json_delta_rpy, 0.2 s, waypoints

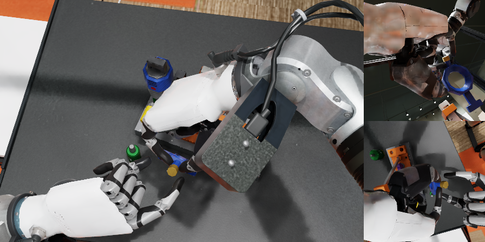R 265 0 234, -43 2 -90, 32 94 -13, 10, tips 10 91 180, 0 116 179, -11 82 116, -28 85 117, -46 87 119. L 259 19 215, 73 -66 -17, 46 66 -59, 65, tips 6 -62 187, -4 -145 182, -16 -84 118, -33 -83 117, -51 -87 118. Camera 93 -33 765, 40 6 -91, 14 -99 0

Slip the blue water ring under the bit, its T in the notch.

{"right": {"position": {"x": 0.1, "y": 0.0, "z": -0.1}, "rotation": {"roll": 0.0, "pitch": 0.0, "yaw": -0.1}, "grip": 0.00, "thumb": {"thumb_x": 0.0, "thumb_y": -0.2, "thumb_z": 0.1}, "index": {"index_x": 0.0, "index_y": 0.1, "index_z": 0.1}}, "left": {"position": {"x": 3.1, "y": -4.0, "z": -5.8}, "rotation": {"roll": 0.5, "pitch": 0.5, "yaw": 0.0}, "grip": 0.74, "thumb": {"thumb_x": 0.0, "thumb_y": -0.8, "thumb_z": -0.1}, "index": {"index_x": 0.0, "index_y": 0.7, "index_z": 0.0}, "middle": {"middle_x": 0.0, "middle_y": 0.0, "middle_z": -0.2}}}
